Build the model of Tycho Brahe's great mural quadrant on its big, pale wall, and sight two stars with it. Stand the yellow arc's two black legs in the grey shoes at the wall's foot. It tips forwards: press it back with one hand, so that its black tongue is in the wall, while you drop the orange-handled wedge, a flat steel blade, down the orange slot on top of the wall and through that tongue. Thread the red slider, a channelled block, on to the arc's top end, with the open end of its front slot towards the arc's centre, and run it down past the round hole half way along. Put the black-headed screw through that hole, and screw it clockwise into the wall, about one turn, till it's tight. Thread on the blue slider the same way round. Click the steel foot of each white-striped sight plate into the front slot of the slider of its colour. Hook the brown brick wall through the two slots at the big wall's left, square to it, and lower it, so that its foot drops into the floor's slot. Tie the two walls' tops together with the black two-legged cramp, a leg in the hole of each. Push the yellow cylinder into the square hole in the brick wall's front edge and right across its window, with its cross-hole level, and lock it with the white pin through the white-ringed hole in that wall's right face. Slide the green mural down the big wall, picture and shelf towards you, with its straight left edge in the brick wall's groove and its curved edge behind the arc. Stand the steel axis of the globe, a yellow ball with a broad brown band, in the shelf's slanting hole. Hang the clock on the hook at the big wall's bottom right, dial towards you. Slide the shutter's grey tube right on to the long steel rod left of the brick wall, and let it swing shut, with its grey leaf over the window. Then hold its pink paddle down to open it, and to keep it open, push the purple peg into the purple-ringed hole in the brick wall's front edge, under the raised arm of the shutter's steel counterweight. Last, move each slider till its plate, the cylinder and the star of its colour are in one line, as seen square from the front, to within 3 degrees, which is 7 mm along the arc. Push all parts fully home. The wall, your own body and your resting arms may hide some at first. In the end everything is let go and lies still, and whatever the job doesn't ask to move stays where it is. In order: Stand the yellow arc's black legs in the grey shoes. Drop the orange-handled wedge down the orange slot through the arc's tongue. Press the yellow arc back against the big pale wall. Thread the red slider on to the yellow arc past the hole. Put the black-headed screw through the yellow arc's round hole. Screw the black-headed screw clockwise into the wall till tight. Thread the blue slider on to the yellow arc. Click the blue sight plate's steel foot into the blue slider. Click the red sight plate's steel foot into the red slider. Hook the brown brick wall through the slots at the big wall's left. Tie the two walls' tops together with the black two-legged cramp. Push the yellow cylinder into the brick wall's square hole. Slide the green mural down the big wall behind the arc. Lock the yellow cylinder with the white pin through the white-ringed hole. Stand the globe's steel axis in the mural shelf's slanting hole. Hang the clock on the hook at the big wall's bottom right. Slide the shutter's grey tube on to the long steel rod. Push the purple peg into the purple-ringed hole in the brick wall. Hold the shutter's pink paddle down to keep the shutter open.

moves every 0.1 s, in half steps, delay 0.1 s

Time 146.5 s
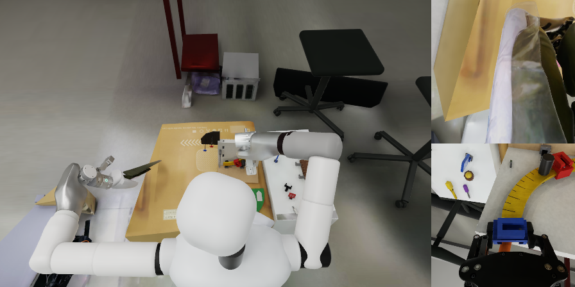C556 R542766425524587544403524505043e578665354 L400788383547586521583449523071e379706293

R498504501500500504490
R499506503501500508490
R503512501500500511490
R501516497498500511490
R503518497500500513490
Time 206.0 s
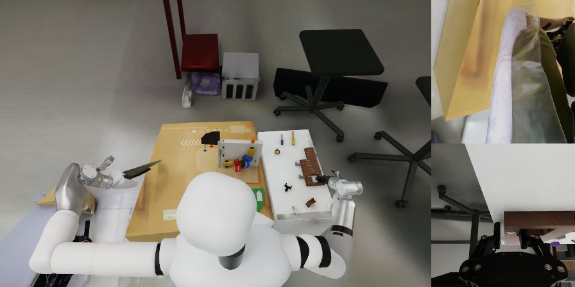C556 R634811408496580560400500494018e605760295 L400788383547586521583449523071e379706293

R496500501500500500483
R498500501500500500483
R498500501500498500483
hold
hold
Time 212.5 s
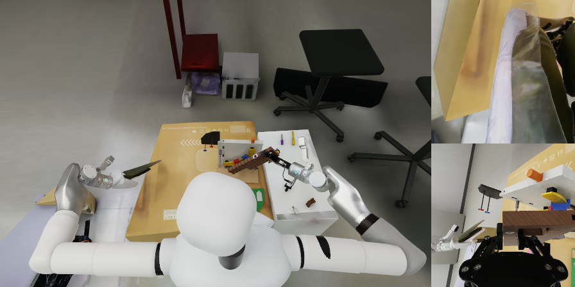C556 R547743402431529566554582519018e635705295 L400788383547586521583449523071e379706293

R464514496516474481490
R461532493515472477490e479432574
R459526494517472483490e483480558
R460520496518474485490
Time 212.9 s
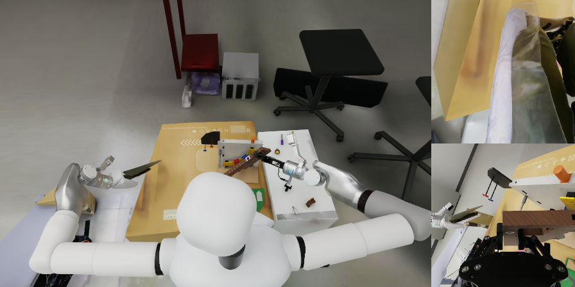C556 R539745401423530556557571541018e632684311 L400788383547586521583449523071e379706293

R461522498519472482490
R460524496519472482490
R463526497519472482490e485510544
R462528495519470482490e487520539
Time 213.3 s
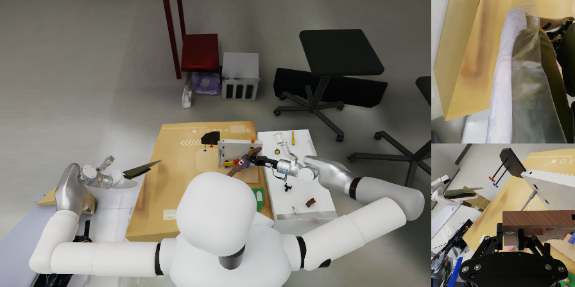C556 R530750399416533543554556562018e628681322 L400788383547586521583449523071e379706293

R465526498520474484490
R464528496520474484490
R464528494519474482490
R467528497517474483490e486522531
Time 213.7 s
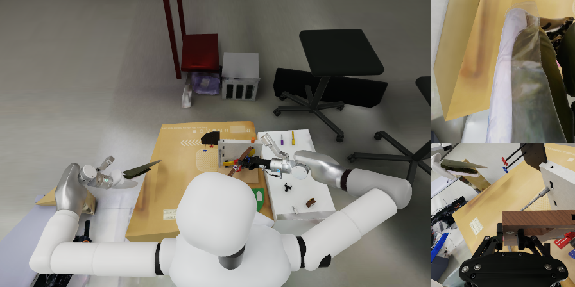C556 R523756398413539531546540579018e624684330 L400788383547586521583449523071e379706293

R467526497518474485490e489530528
R470524500516476485490
R467524497518476485490
R465524498518476485490
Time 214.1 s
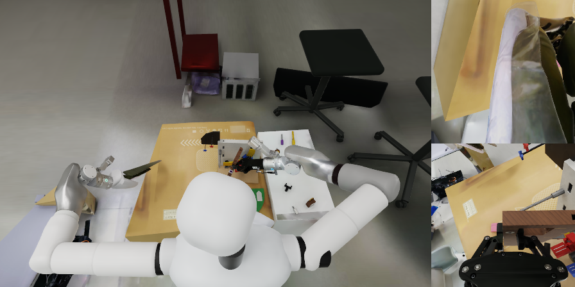C556 R516761397414547519533524591018e621690335 L400788383547586521583449523071e379706293

R467526497518476485490
R469520497519478487490
R482510498511490494490
R494500500
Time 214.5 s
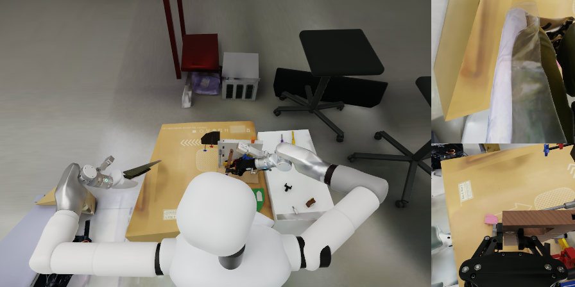C556 R511766395416554512521511597018e621699338 L400788383547586521583449523071e379706293

R501498504
R501498504
hold
hold
R501498504
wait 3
R495506493512494493490
R493506494512494493490
R493500492
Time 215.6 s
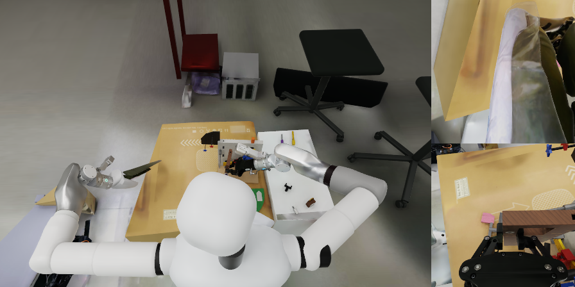C556 R511767395418555513519505598018e621700338 L400788383547586521583449523071e379706293

hold
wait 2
R497504497506498498490
R497504497
R498502494
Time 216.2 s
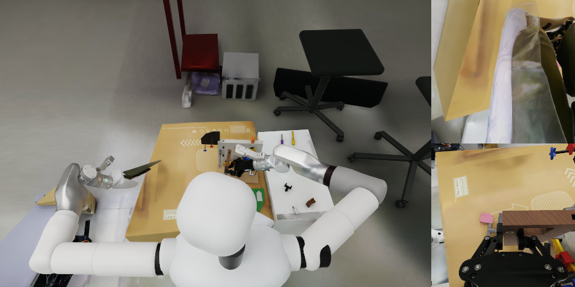C556 R510767395418555514519502598018e621700338 L400788383547586521583449523071e379706293

hold
hold
hold
hold
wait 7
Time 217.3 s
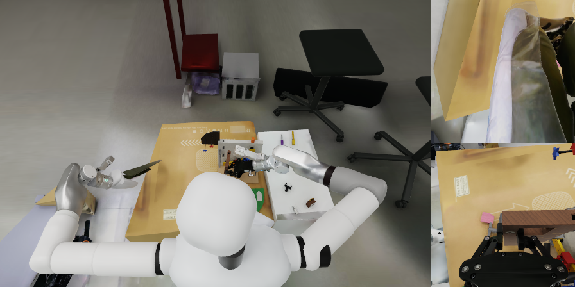C556 R510767395418555514518502598018e622700336 L400788383547586521583449523071e379706293

R511496496e505498492
R540484481499496498490e524492467
R571468461499494496490e545486436
R593454446500494496490e557484406
R600448431500492496490e555490385
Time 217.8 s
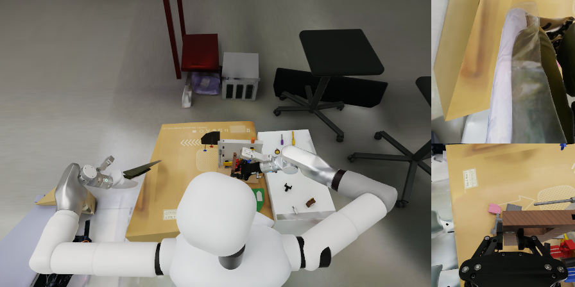C556 R522762386419558509513503599018e628699326 L400788383547586521583449523071e379706293

R595448424503492497490e548498377
R580452427506492498490e535506382
R559464440506494498490e522510404
R534476464e511508438
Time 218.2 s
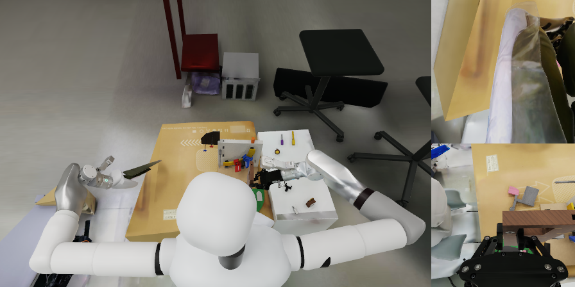C556 R538754370420560504506502600018e635699306 L400788383547586521583449523071e379706293

R513486489e505504473
R504494499
hold
hold
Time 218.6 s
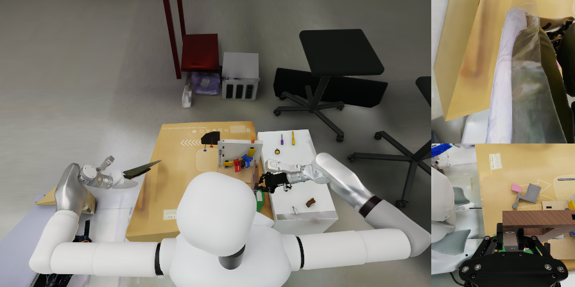C556 R540753368420560505506501600018e636699301 L400788383547586521583449523071e379706293

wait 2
Re500500500
Re500500500
R501500502e499498498
R503500501e501498497
R505500502e500498496
R507500502502502499490e500498496
R507502502e502496493
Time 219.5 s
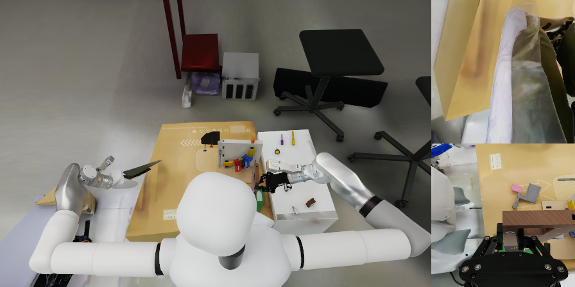C556 R541753369420560505507500600018e636699300 L400788383547586521583449523071e379706293

R507502502e500496496
R507500502501502497490e500496496
R508500504e500496494
R505498502500504500490e500496494
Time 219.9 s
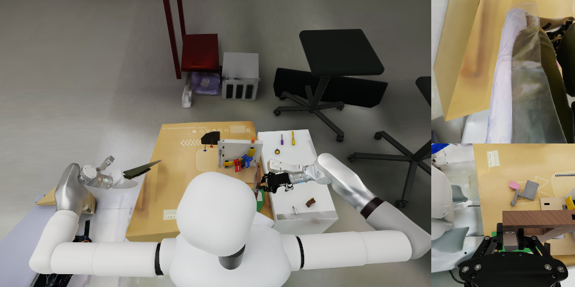C556 R542753369421561507508500600018e636699299 L400788383547586521583449523071e379706293

R505498502e500498494
R505498502e500498494
R505498502501502502490e500498496
R505500502e500500494
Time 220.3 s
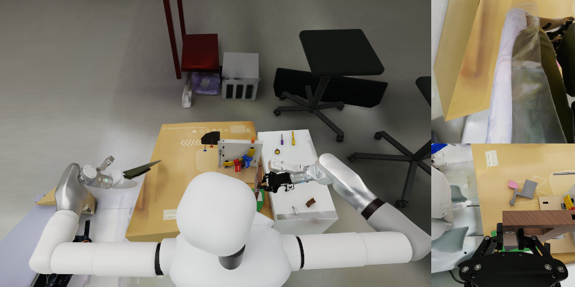C556 R543753369421560508510500600018e637699298 L400788383547586521583449523071e379706293

R503500501499502503490e500500496
Re500500496
R499500503501502502490e500502496
R496498501e500504496
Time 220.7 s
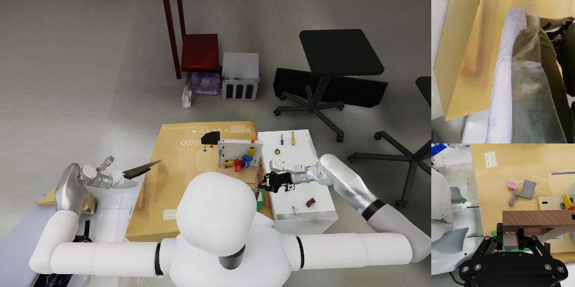C556 R544752370420559509511500599018e637700297 L400788383547586521583449523071e379706293

R496500500499502503490e501506497
R495500498e500508500
R493500498499500503490e500510500
R490498497500498504490e499512503
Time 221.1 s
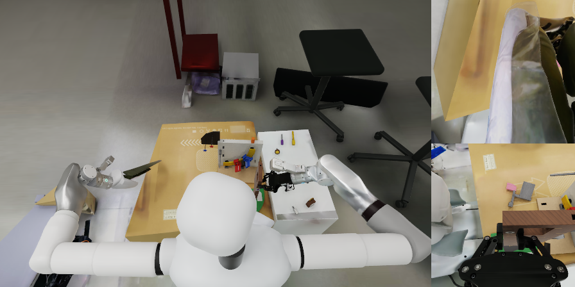C556 R543752370419558510512500599018e637700297 L400788383547586521583449523071e379706293

R490502495e499514503
R492504495e500516504
R492504495500496500490e500518504
R490502495e498518507
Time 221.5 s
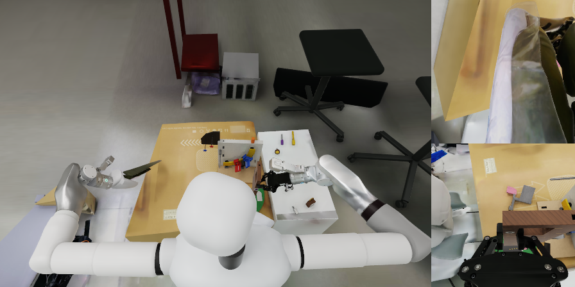C556 R541751369418557509510500599018e637700297 L400788383547586521583449523071e379706293

R490504495e498518507
R492506495498498501490e500518506
R490502495e498518507
R490502497498496501490e498516507
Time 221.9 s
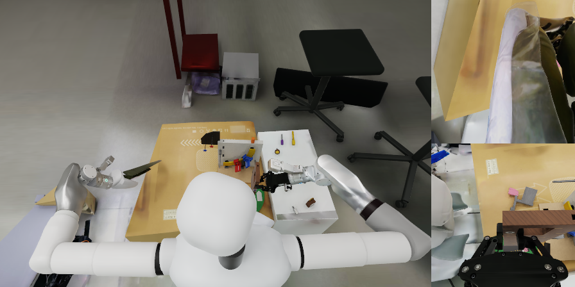C556 R540752369418556508509500600018e636700299 L400788383547586521583449523071e379706293

R492502496e498516507
R494502496e500516504
R494502496499498498490e499516503
R494502496e500516504
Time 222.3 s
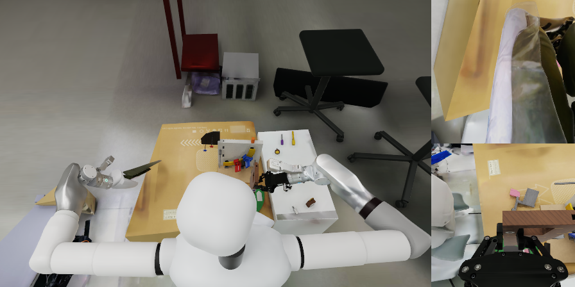C556 R539752369418557506508501600018e636700300 L400788383547586521583449523071e379706293

R495500498e499514503
R497502497e499514503
R497502499e501514502
Re501514502
Re500514500
Re500514500
Re500514500
Re500514500
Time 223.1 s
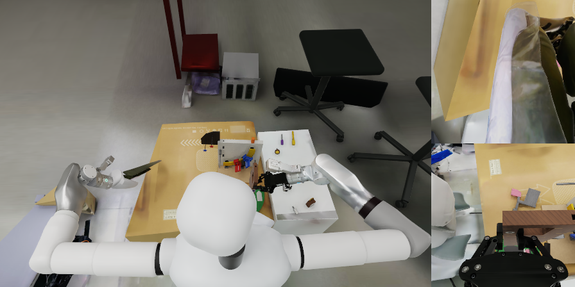C556 R538752368418557505507501600018e636700300 L400788383547586521583449523071e379706293

Re500514500
Re501500502
R503500501e500500500
R503500503e500498500
R506500504e501498497
R508500505502504499490e500498494
R512500508e501498491
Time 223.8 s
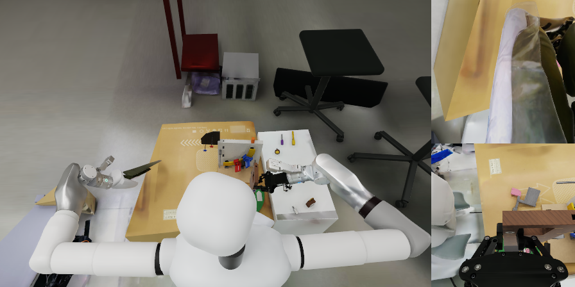C556 R540753369418557506508501600018e636700300 L400788383547586521583449523071e379706293

R514500510500506500490e501498491
R517500511499506498490e501498491
R518498513501508497490e502498489
R518498513502508499490e501500487
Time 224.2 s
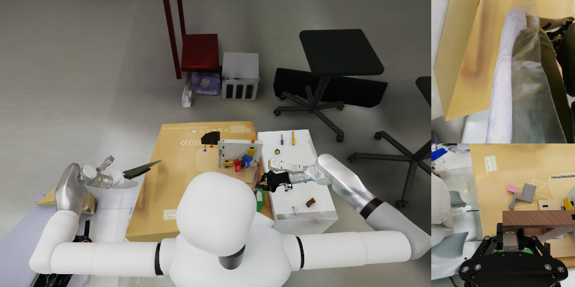C556 R542753371419558509512501599018e636700298 L400788383547586521583449523071e379706293

R518498513501508502490e501502487
R518498513501508502490e501504487
R518500513501508502490e501506487
R516500513501508502490e501510487
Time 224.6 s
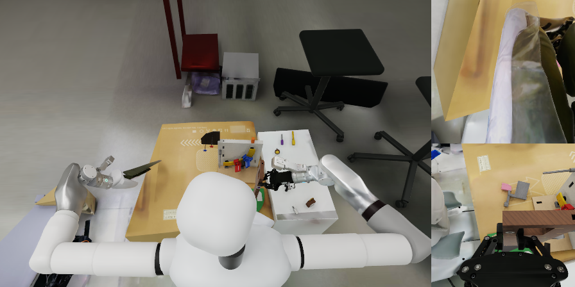C556 R545753373419557513517501599018e637700296 L400788383547586521583449523071e379706293

R514498514500508504490e500514487
R510496515500508506490e500520487
R508496516502508506490e500526489
R504494516502506506490e498530490
